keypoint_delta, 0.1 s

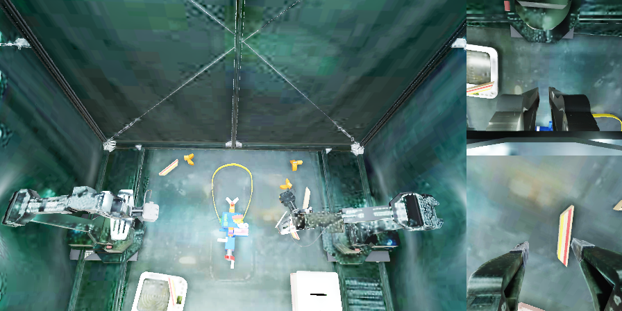R 241 1130 267, -13 97 21, 90 3 44, 43. L -315 954 229, 8 100 1, -1 -1 100, 10. Camera 1231, 2 90 44, 100 -2 0

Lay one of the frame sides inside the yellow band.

R511513495502501505512497506 L500500500500500496500500505
